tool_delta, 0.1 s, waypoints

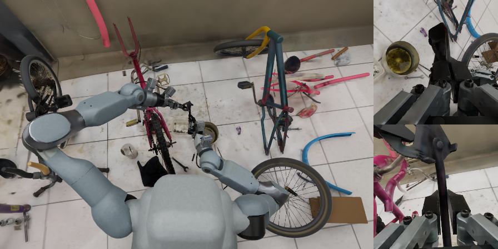R 20 999 411, -29 33 90, 95 22 23, 10. L -7 933 434, 76 65 10, 57 -59 -57, 3. Camera 1463, 0 94 34, 100 0 0

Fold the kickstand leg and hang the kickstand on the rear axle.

R507490492494483520490 L500500500500501500497
